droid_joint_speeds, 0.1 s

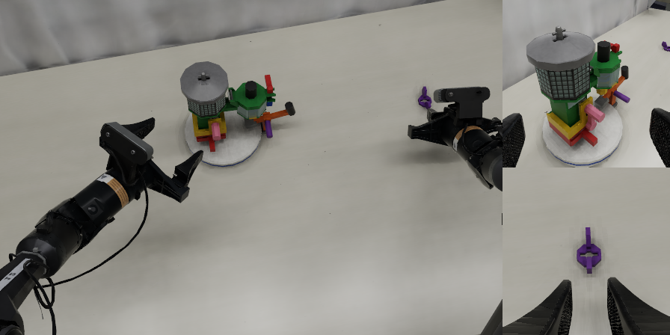R joints -24 120 -60 -49 -19 35, 485 -420 54, 77 -2 -64, -3 -100 -1, 24. L joints -15 103 -49 48 -37 -31, 421 81 185, 69 -64 -34, -69 -73 -1, 93. Camera -6 9 986, 42 -5 -91, -13 -99 0

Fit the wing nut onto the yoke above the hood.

[0.09, 0.29, -0.25, 0.42, 0.08, -0.32, 0.78, 0.00, 0.00, 0.00, 0.00, 0.00, 0.00, 0.07]
